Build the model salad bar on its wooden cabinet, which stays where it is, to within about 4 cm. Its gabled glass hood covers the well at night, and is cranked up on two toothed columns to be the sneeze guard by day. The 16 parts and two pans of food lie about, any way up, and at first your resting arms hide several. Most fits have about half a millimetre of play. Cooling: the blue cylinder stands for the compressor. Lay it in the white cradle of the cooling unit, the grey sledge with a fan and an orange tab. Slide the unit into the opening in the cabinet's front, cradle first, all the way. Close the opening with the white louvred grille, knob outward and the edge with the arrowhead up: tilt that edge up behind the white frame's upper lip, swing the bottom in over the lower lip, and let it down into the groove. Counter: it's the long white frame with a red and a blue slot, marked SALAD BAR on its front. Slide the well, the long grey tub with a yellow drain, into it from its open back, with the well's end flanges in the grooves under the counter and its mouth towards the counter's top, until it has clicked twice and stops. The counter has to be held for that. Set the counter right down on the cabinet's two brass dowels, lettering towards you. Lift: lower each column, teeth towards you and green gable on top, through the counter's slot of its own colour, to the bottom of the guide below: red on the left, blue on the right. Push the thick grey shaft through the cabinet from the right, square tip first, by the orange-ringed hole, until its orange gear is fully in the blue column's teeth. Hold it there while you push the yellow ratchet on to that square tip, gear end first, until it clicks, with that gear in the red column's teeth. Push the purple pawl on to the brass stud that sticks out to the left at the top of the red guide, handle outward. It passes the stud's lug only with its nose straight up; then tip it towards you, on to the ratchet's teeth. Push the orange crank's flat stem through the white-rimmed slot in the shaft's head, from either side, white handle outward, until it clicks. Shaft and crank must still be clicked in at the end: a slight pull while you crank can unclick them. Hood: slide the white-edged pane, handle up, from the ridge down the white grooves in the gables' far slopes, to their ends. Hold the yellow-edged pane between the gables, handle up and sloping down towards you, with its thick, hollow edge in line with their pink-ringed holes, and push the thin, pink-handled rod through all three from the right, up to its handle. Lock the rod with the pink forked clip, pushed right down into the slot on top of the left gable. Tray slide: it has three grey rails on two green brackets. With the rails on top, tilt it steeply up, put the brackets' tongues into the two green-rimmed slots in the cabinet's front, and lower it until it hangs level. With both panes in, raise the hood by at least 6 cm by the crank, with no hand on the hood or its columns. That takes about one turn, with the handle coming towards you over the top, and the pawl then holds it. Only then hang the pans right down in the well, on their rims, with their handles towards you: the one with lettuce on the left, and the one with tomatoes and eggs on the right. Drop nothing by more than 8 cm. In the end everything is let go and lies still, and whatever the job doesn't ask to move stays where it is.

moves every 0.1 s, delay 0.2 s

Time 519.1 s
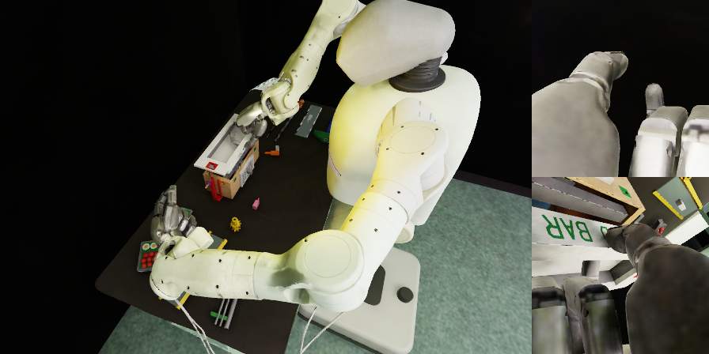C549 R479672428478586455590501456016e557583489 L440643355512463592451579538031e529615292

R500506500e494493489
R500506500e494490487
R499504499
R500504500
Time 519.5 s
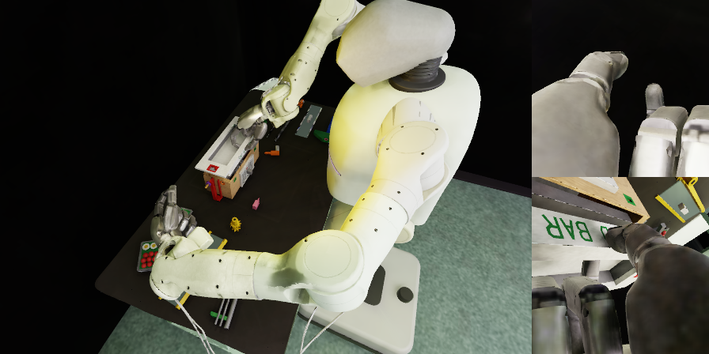C549 R479675428478586455590500456016e555583487 L440643355512463592451579538031e529615292

R500504500499500501490
R500504500e496495490
R500504500e495492488
hold
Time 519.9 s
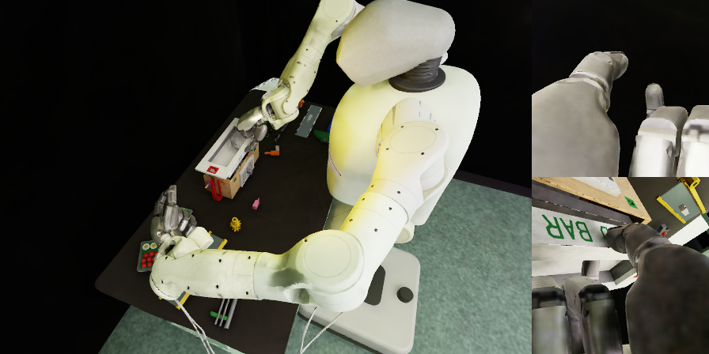C549 R479677428477586454590501456016e554583485 L440643355512463592451579538031e529615292

R500502500
R500503500
R500503500e497497492
R499503500e496496491
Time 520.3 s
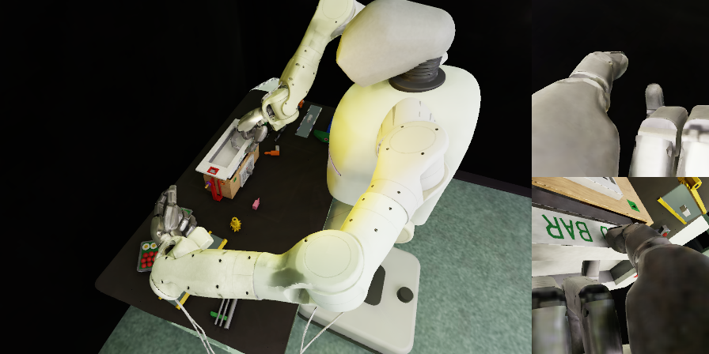C549 R479679428477586454590501456016e553581482 L440643355512463592451579538031e529615292

R499502499
R500503500
R500503500
R500503500
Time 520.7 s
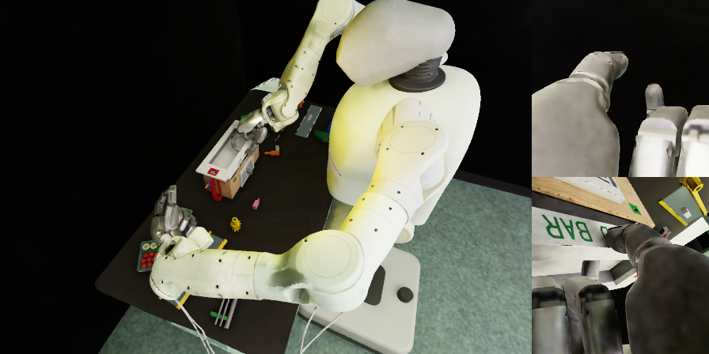C549 R479680428477586454590501456016e552581480 L440643355512463592451579538031e529615292

R500502500
hold
hold
hold
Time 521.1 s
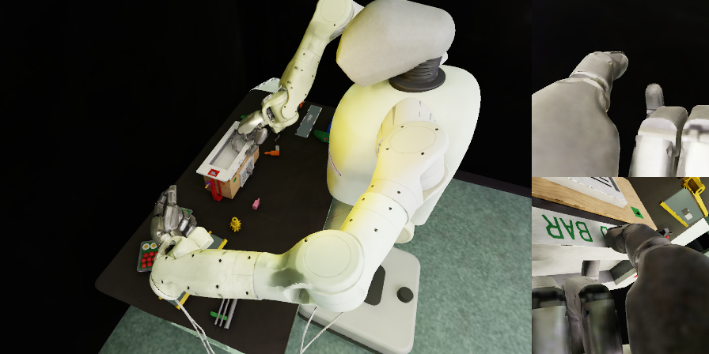C549 R480681429477586454590501456016e551582480 L440643355512463592451579538031e529615292

hold
R500502500
R500503500500501501490
R500503499
R500503500
R500503500
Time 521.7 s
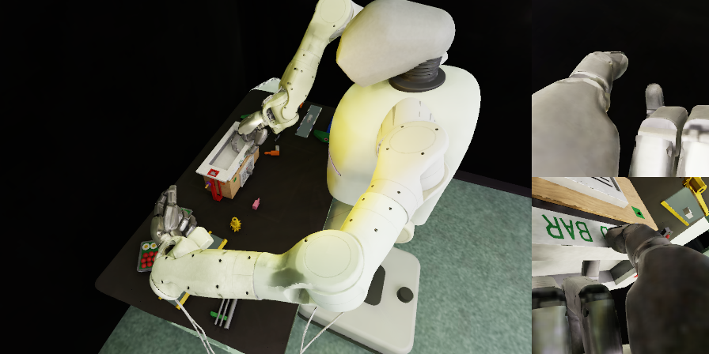C549 R479682428476586454590502456016e551582480 L440643355512463592451579538031e529615292

R500503500
R500502500
R500502500
R500503500
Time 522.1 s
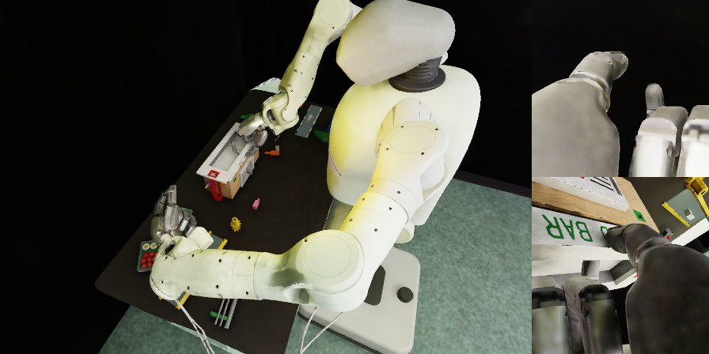C549 R479683428476586454590502456016e550583480 L440643355512463592451579538031e529615292

R500504500
R500504500
R500500500
R500500500
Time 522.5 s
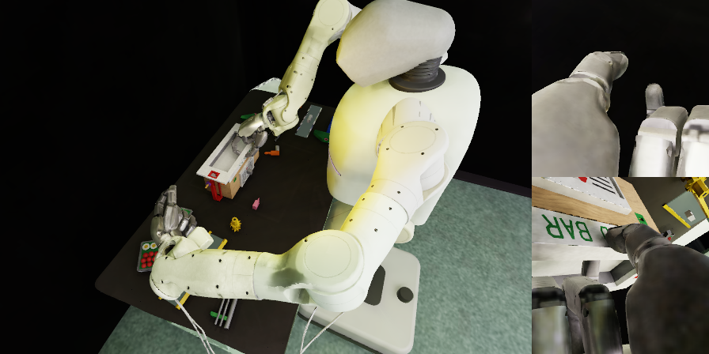C549 R479684428476586454590502456016e550584479 L440643355512463592451579538031e529615292

hold
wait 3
R500494500
R500488500500500498490
R500485501
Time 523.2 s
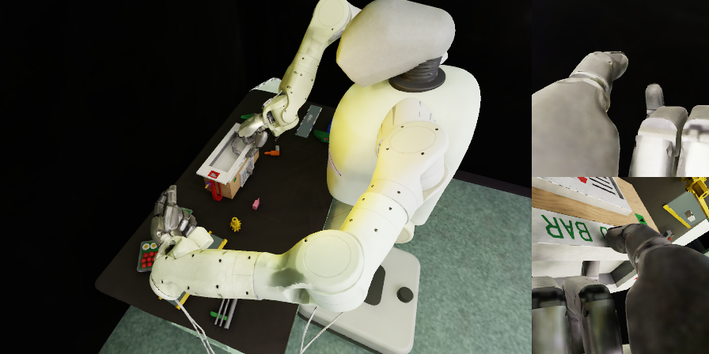C549 R480684428476586454590502456016e550584480 L440643355512463592451579538031e529615292

R500485501500500498490
R500485501
R500485501499500498490
R500492501
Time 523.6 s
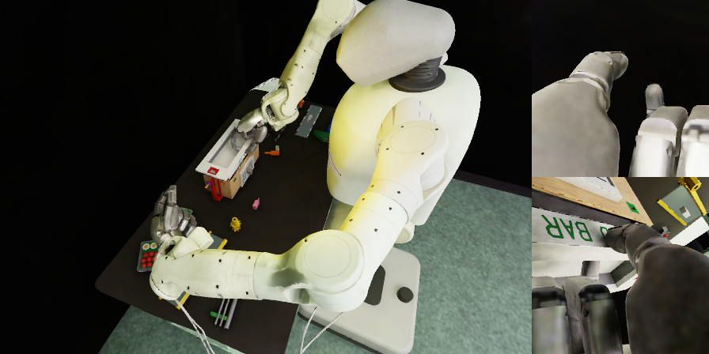C549 R480678428478586454590500456016e552580480 L440643355512463592451579538031e529615292

R500498501e500495495
Re499496494
hold
hold
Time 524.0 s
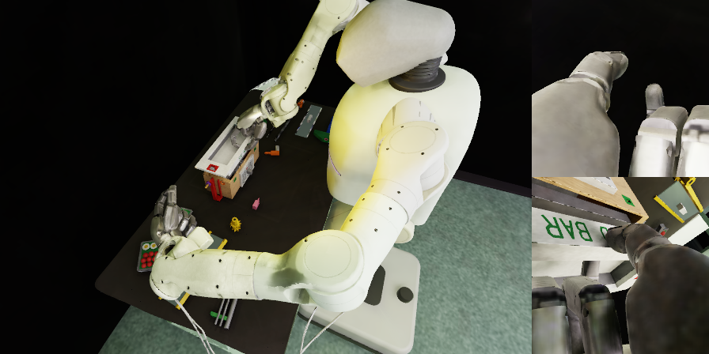C549 R480675428480586454590498456016e553577480 L440643355512463592451579538031e529615292

hold
R500502500
R500504500
R500505500
R500504501
R501503501
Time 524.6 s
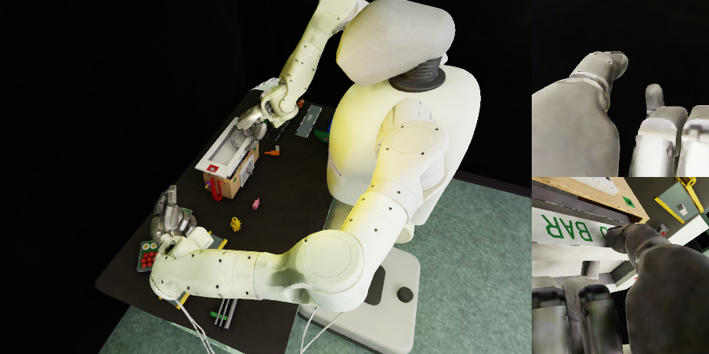C549 R480676428480586454590498456016e553577480 L440643355512463592451579538031e529615292

R501503500
R500503500
R500503500
R500503500
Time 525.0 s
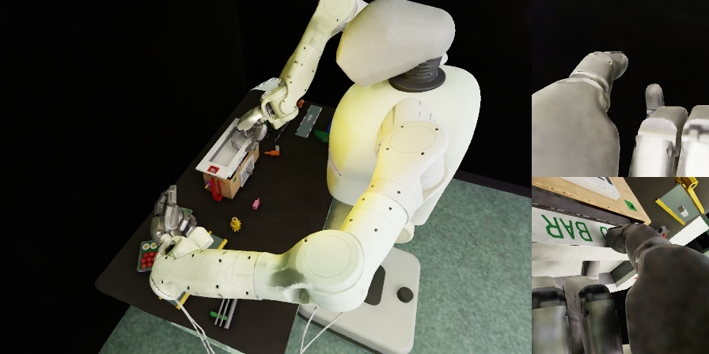C549 R480677429480586454590498456016e552578480 L440643355512463592451579538031e529615292

R500503500
R500503501
R501504501
R501504500e498500496
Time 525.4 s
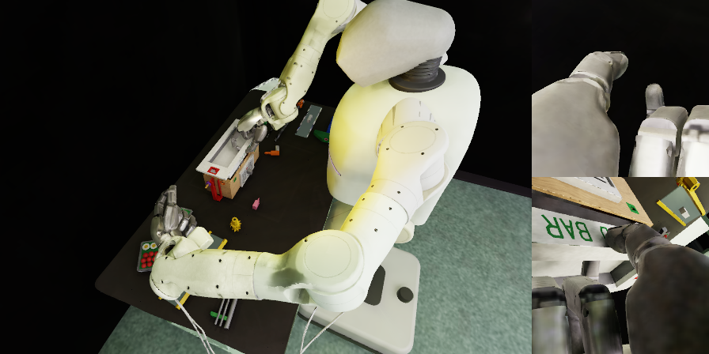C549 R480679429480586454590498456016e552579479 L440643355512463592451579538031e529615292

R500503500e498500496
R500502500
hold
hold
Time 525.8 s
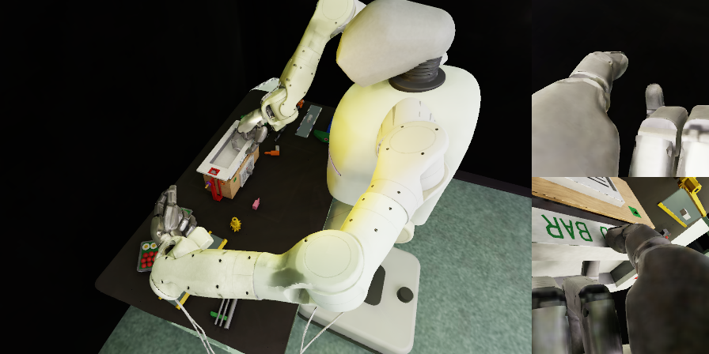C549 R480680429480586454590498456016e551579479 L440643355512463592451579538031e529615292

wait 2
R500502500
R499503500
R499503500
R500502500
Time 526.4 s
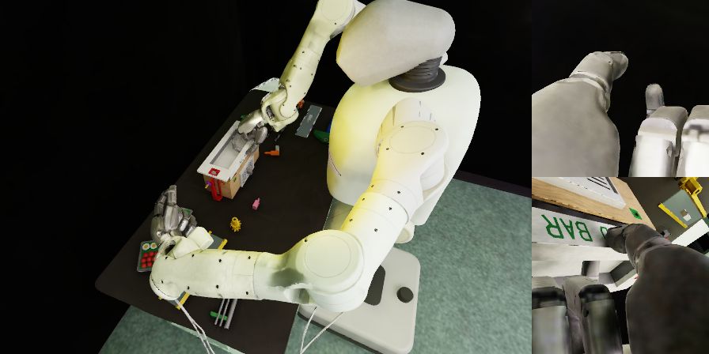C549 R480681429480586454590498456016e551580479 L440643355512463592451579538031e529615292

R500502500
R500503500
R500503500
R500503500
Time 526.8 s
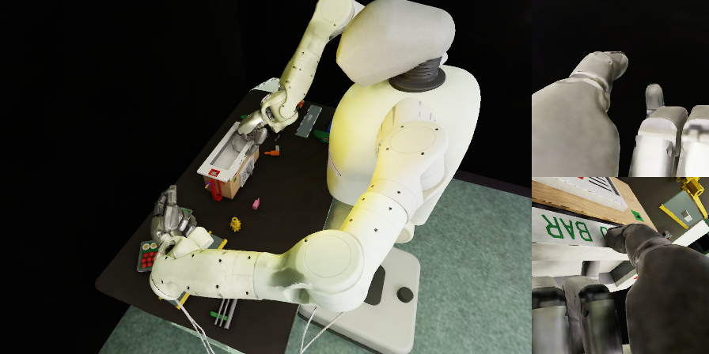C549 R480682429480586454590498456016e551580478 L440643355512463592451579538031e529615292

R500503500
R500504500
R500503500
R501503501
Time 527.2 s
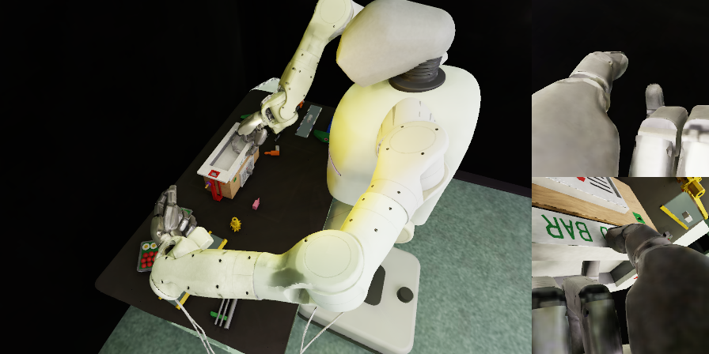C549 R480683429479586453590498456016e550581478 L440643355512463592451579538031e529615292

R501504501
R501504501
R500500500
R500500500
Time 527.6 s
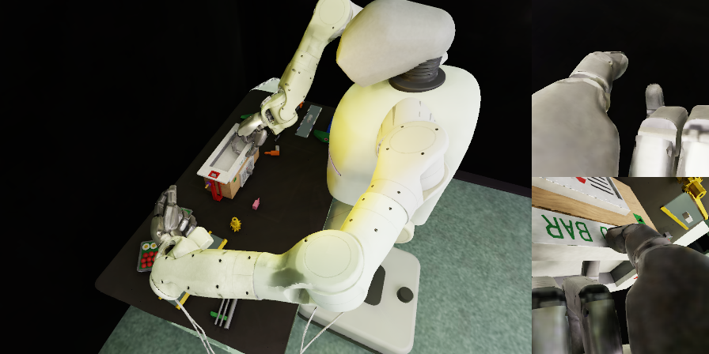C549 R480684429479586453590498456016e550582478 L440643355512463592451579538031e529615292

hold
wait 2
R500501500500500500515
R500501500500500500515
R500500500500500500510
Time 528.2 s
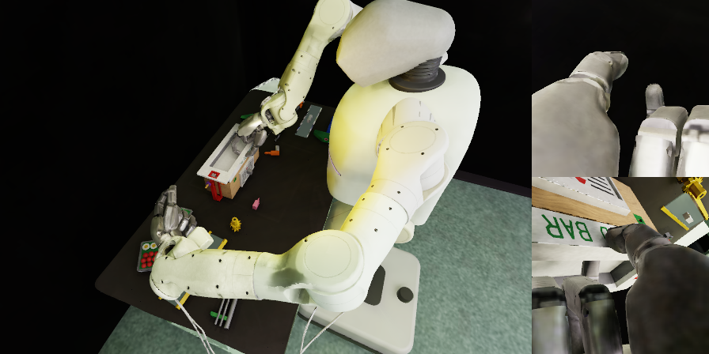C549 R480684428479586453590498456016e550582478 L440643355512463592451579538031e529615292

hold
hold
hold
hold
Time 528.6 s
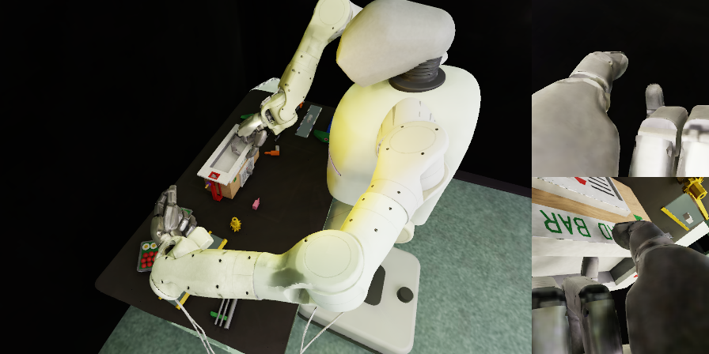C549 R480684428479586453590498456025e550582478 L440643355512463592451579538031e529615292

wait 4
R504491506
R507481512
R506477514
R505477513
R503487507
R501497502
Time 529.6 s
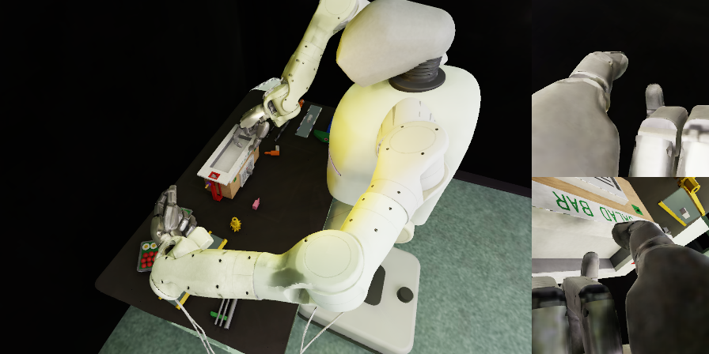C549 R482676433479586453590498456025e554576481 L440643355512463592451579538032e529615292

hold
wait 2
R498499498499499500500e501503503
R494497492496496501500e502511512
R489493490494492501500e505522522
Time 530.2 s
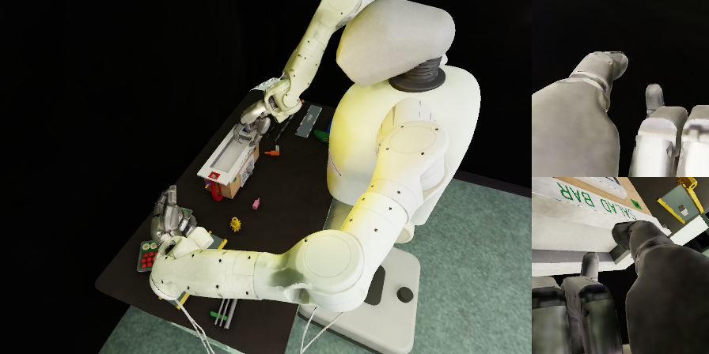C549 R482674434479586453590498457025e556575484 L440643355512463592451579538032e529615292

R484490497494491501500e510531530
R480489513495494502500e516537534
R479492536497497503500e522540535
R481498560501500502500e528540533
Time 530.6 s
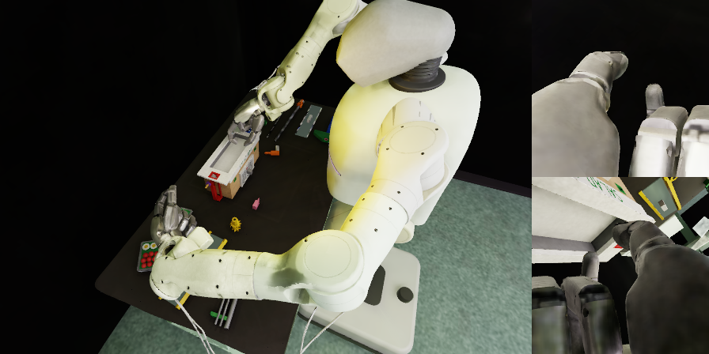C549 R477671432483582445594497467025e560585493 L440643355512463592451579538032e529615292

R488506579504504499500e531538530
R497512589506507497500e533532525
R506516588508508496500e531525520
R511515573507508496500e526518514
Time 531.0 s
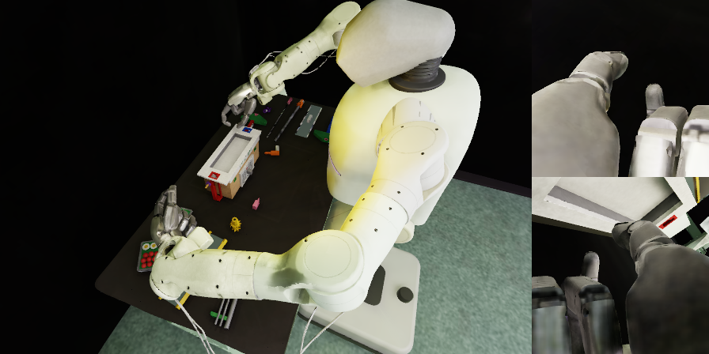C549 R470671459482583448594499466025e571600506 L440643355512463592451579538032e529615292

R510510545504505497500e516510508
R505504517e506503503
R501501503
hold
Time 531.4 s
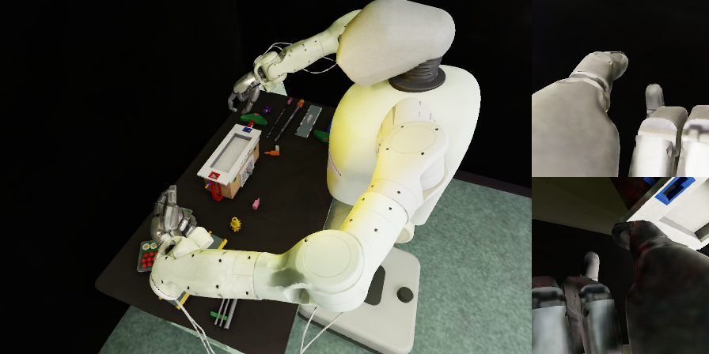C549 R473675484481588457591498458025e580607511 L440643355512463592451579538032e529615292

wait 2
R501503501501500499500e499501500
R502511505506499497500e498504499
R504521512512498496500e496508497
R507529517516498494500e496511496
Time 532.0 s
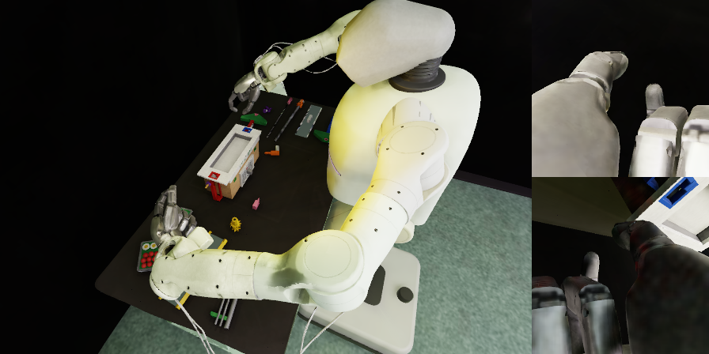C549 R473677485483589459591498458025e580608511 L440643355512463592451579538032e529615292

R509533523519498493500e495514495
R509534527521497492500e495517494
R510533530523498492500e495518494
R510530530522498493500e496517494
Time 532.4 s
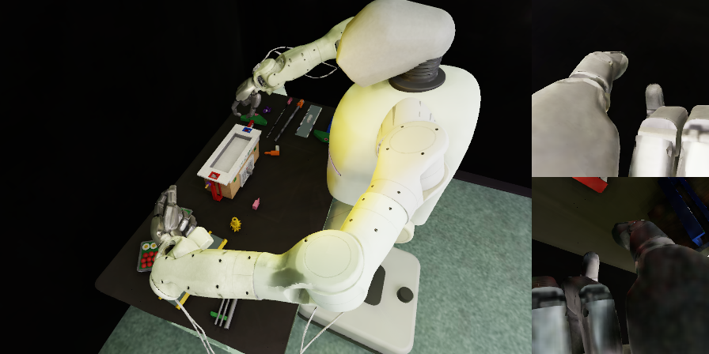C549 R476689494492598483592501462026e578613510 L440643355512463592451579538032e529615292

R509525529521499494500e496516494
R508519525518500495500e497514494
R506513518513499496500e498511496
R504507511508500497500e499506497
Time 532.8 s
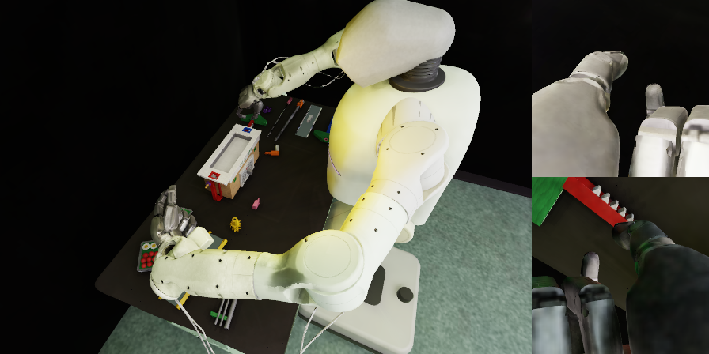C549 R480701508502599515593504464026e576620507 L440643355512463592451579538032e529615292

R502502504503500499500e499502499
hold
hold
hold
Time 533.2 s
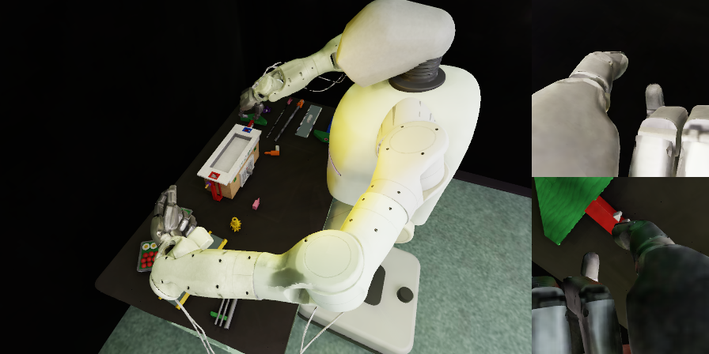C549 R482703512505597525594504465026e576622506 L440643355512463592451579538032e529615292

hold
R500505502500500500505
R501509503500500500505
R501510503
R501509503
R501508502
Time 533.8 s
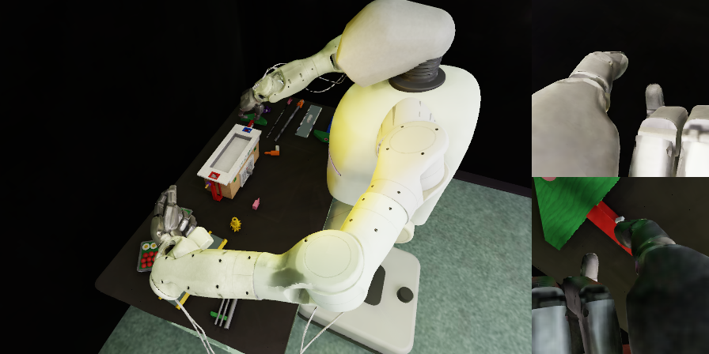C549 R482705513505597525594504465029e576623506 L440643355512463592451579538032e529615292

R501507502
R500505502
R500505501
R500506501
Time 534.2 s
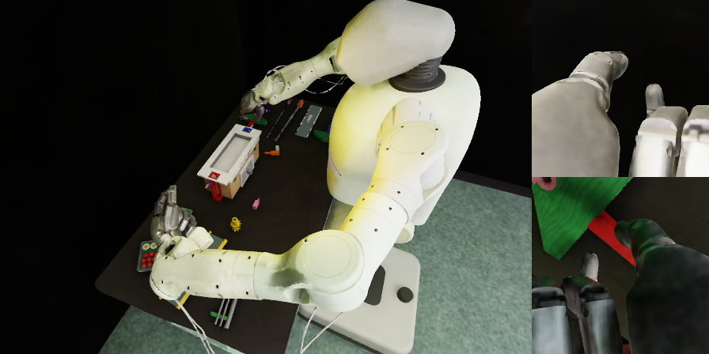C549 R483709514505597525594504465030e575624505 L440643355512463592451579538032e529615292

R501506501
R500504500
R500504500
R500504500
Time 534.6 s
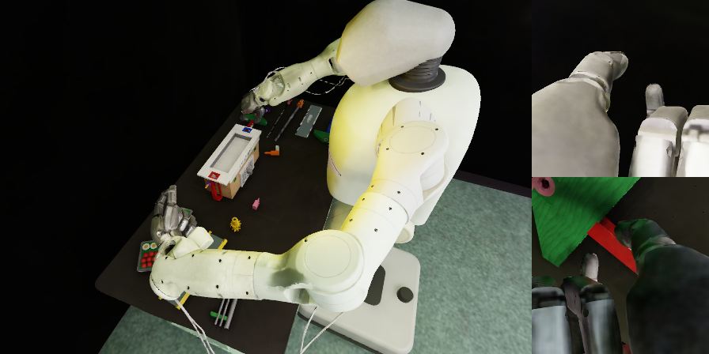C549 R483711515505597525594504465030e575625505 L440643355512463592451579538032e529615292

R500504501
R500503501
R500503500
R500504500
